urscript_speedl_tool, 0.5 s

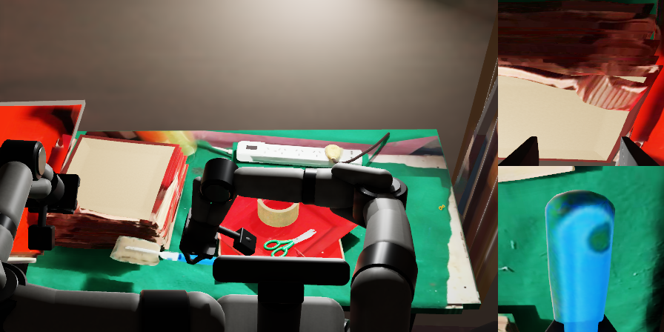R -114 1156 927, -26 96 5, -12 1 -99, 13. L -358 1020 944, 1 90 43, -100 -1 5, 37. Camera 1227, 0 70 72, 100 0 0

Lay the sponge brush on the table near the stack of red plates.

speedl(in_tool([-0.062, 0.010, 0.063, 0.00, 0.00, 0.00]), a=5) # right
rq_move(255) # right
speedl(in_tool([0.000, 0.001, -0.001, 0.00, 0.00, 0.00]), a=5) # left
rq_move(147) # left
